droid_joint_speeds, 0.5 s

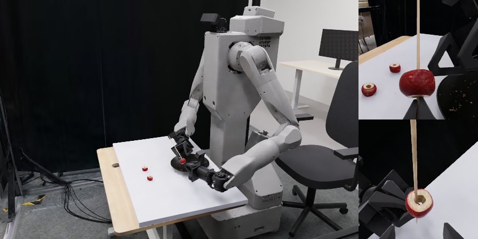R joints -16 -16 64 92 -56 -4 8, 411 284 114, 34 94 -5, 75 -30 -59, 40. L joints -20 32 13 -88 35 -15 78, 419 349 99, 42 -91 0, -91 -42 -1, 1. Camera 872 1497 780, -32 -88 -34, -94 34 0

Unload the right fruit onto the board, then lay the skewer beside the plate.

[-0.02, 0.04, 0.01, -0.05, 0.00, 0.00, 0.00, 0.54, 0.00, 0.00, 0.00, 0.00, 0.00, 0.00, 0.00, 1.00]
